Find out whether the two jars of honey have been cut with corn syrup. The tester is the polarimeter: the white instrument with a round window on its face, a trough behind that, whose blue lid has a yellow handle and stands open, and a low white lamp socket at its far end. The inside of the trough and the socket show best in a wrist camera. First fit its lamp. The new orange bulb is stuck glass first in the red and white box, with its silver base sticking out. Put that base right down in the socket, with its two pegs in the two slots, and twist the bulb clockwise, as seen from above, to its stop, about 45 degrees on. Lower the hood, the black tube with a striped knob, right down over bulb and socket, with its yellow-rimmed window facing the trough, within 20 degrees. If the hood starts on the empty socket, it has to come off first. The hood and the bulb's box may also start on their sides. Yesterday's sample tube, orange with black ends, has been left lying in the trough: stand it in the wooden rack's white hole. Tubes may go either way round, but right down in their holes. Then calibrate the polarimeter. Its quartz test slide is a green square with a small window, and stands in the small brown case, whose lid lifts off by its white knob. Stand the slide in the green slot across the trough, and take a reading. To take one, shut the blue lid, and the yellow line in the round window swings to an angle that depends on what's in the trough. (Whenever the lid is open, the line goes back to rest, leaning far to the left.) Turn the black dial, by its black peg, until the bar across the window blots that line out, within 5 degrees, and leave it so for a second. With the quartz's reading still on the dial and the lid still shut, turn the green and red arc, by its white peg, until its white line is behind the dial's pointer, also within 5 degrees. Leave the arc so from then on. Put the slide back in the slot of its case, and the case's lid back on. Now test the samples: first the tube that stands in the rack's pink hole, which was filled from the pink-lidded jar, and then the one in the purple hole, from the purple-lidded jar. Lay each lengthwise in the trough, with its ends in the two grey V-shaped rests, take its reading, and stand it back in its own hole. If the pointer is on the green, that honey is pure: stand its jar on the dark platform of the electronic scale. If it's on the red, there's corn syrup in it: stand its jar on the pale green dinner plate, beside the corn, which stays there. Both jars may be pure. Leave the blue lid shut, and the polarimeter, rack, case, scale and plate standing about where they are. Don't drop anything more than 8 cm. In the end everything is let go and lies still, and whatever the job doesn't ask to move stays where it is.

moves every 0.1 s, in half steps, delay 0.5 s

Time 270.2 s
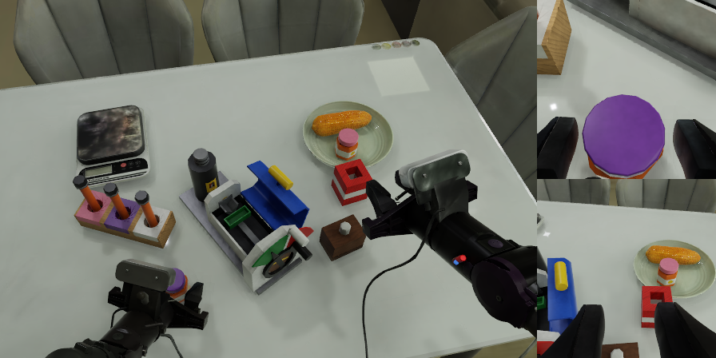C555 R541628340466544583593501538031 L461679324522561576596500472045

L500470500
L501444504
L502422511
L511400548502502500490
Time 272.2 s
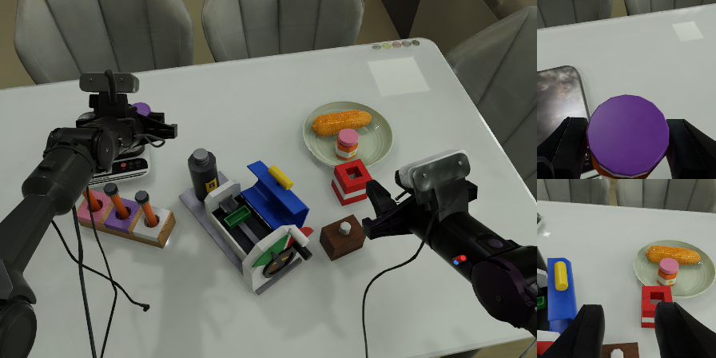C555 R541628340466544583593501538031 L442643387506560580600500493045

L451506514504488501490
L477492506508494501490
L491470505512498502490
L497446504514500502490
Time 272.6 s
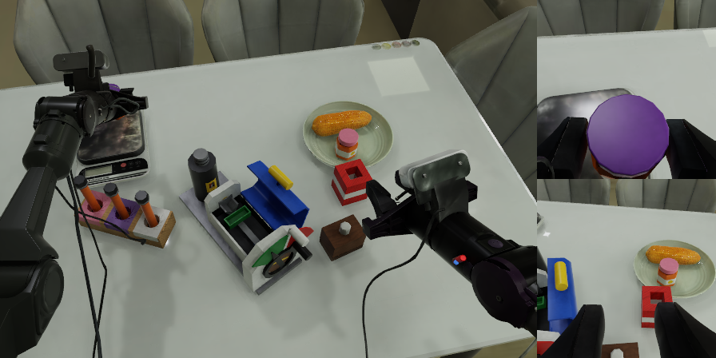C555 R541628340466544583593501538031 L424650403494562578600500508045

L499432504516500503490
L499426504514500502490
L498424502514500502490
L500422502514500502490
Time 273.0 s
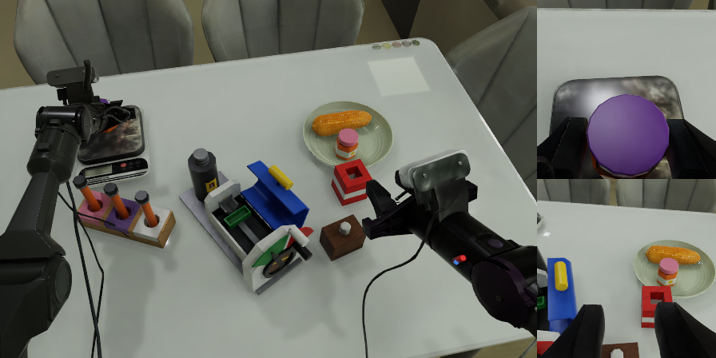C555 R541628340466544583593501538031 L416663406489566574599500515045

L500422502514500502490
L500430502512500502490
L500448502510500502490
L500470500
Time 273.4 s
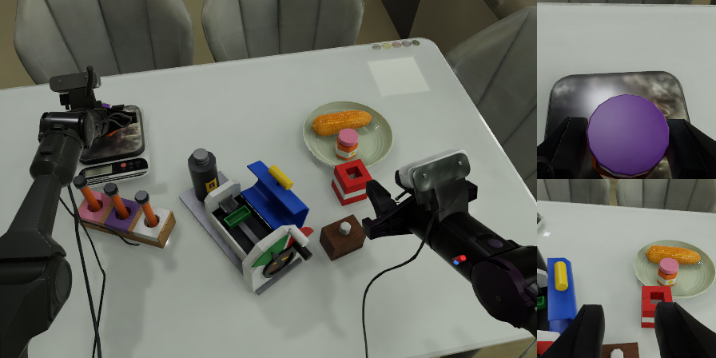C555 R541628340466544583593501538031 L416665406488566574599500515045

L500490500
hold
L500506500
L500506500
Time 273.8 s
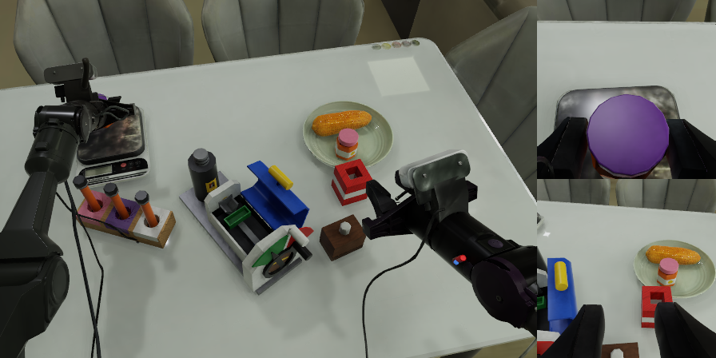C555 R541628340466544583593501538031 L416658406488563577599500515045

L500506500
L500504500
L500504500
hold
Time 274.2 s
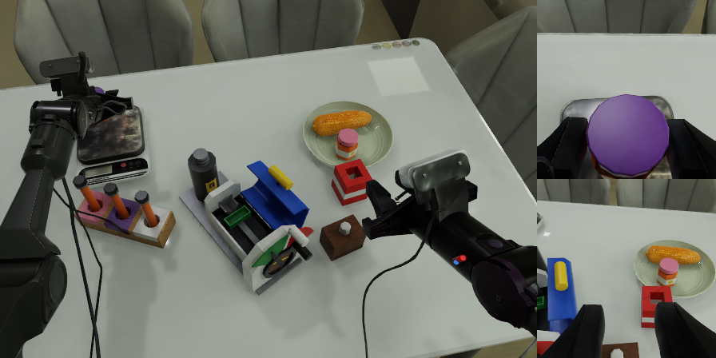C555 R541628340466544583593501538031 L416655406488561578599500515045

hold
L496502501
L493502503
L493502503
L494504501
L496512499
L498518500
L498520500
L498520502
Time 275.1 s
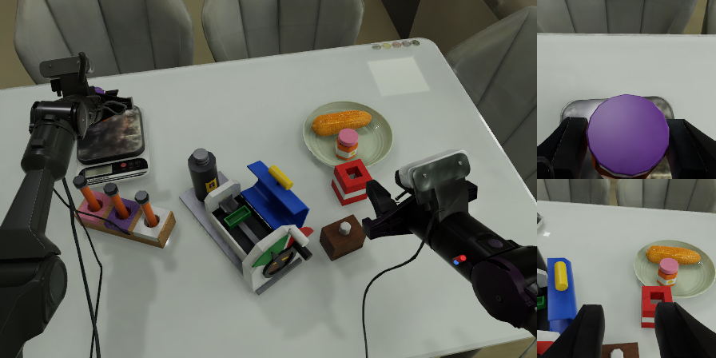C555 R541628340466544583593501538031 L416655407488561579599500515045

L498520502
L498518502
L498522500
L498524500
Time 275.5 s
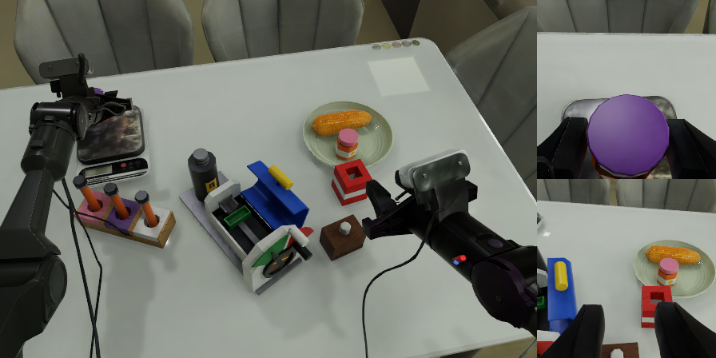C555 R541628340466544583593501538031 L415656407488561578599500516045

L498522502
L498518502
L498520502
L498520502
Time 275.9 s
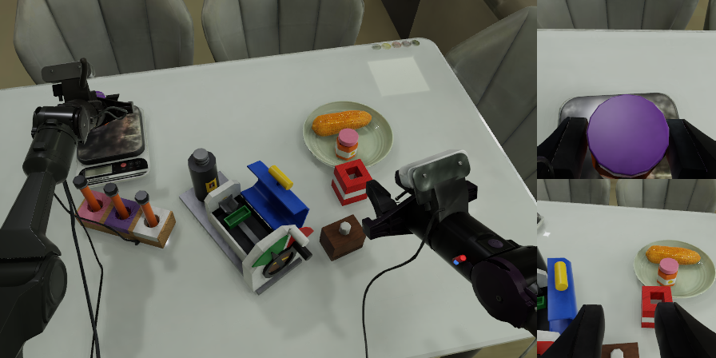C555 R541628340466544583593501538031 L415658407488561578599500515045

L498522502
L498524500
L498524500
L498524500
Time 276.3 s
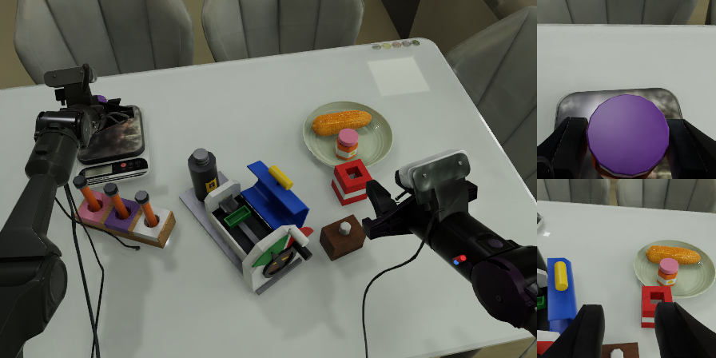C555 R541628340466544583593501538031 L415661407488561578599500515045

L498522502
L498522502
L498524502
L498526500
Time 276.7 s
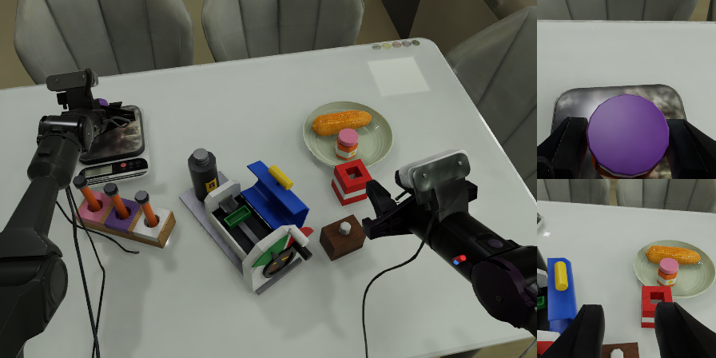C555 R541628340466544583593501538031 L415663407488561578599500515045

L498524500
L498524500
L498524500
L498522500
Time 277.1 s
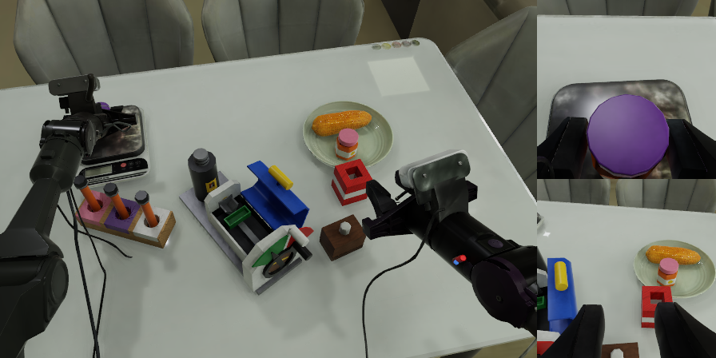C555 R541628340466544583593501538031 L415666407488561579599500515045

L498520502
L498518502
L500514502
L500510500
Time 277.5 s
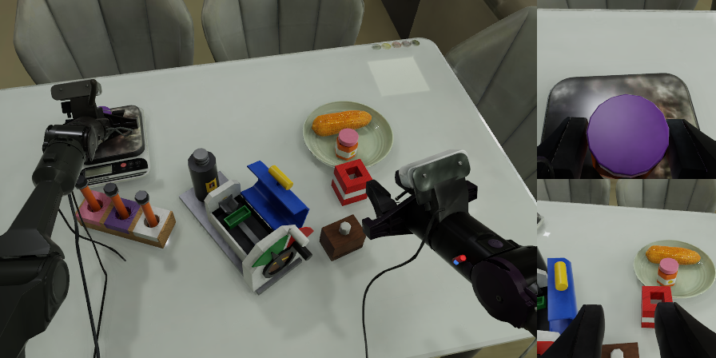C555 R541628340466544583593501538031 L415668407488561579599500515045

L500510500
L498510500
L500510500
L500510500
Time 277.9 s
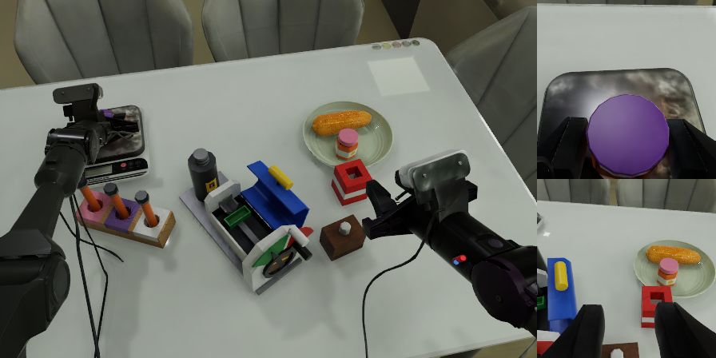C555 R541628340466544583593501538031 L415670407488561579599500515045

L500510500
L500510500
L500508500
L500508498
L500508498
L498508498
L498508498
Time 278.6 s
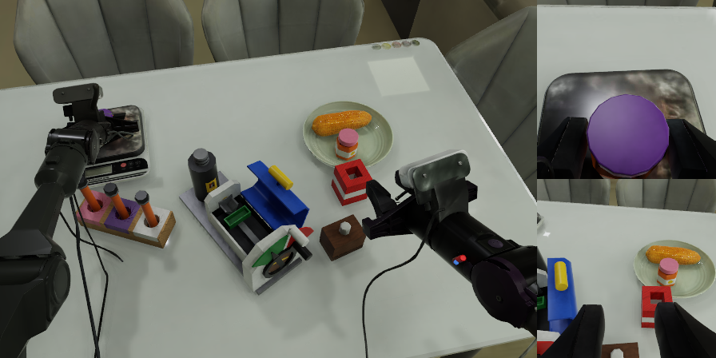C555 R541628340466544583593501538031 L415670407488560579599500515045

L500506498
L500506498
L500506498
L500506498
L500506498
L500506498
L498504498
L500504498
L500504498
L500504498
L500504498
L500504498
L500504498498500500516
L500504498498500500516
L500504500498500500513
L500490502
L499476506
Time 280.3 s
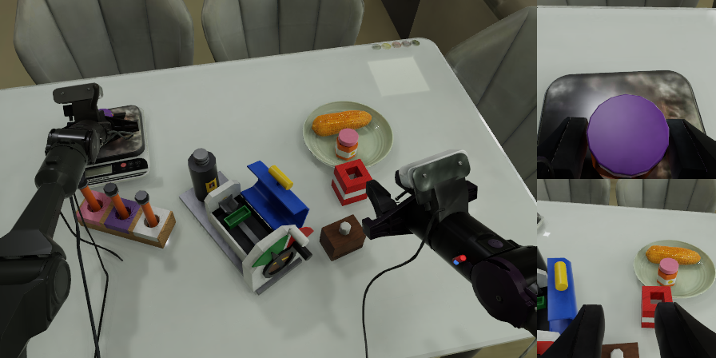C555 R541628340466544583593501538031 L415670407488560579599500515045

L501474506
L499474506
L500476498
L502476488
